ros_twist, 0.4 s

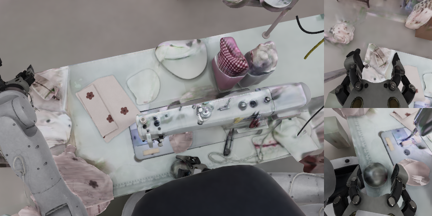R 181 -20 23, 37 75 -54, 92 -37 11, 88. L 578 412 201, 74 20 -64, 26 -97 0, 84. Camera 211 25 1006, 20 -4 -98, -22 -98 0

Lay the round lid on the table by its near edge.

right_twist: {linear: {x: -0.001, y: -0.042, z: 0.080}, angular: {x: -0.02, y: -0.15, z: -0.14}}
right_gripper: {position: 0.048}
left_twist: {linear: {x: 0.000, y: 0.000, z: 0.000}, angular: {x: 0.00, y: 0.00, z: 0.00}}
left_gripper: {position: 0.085}
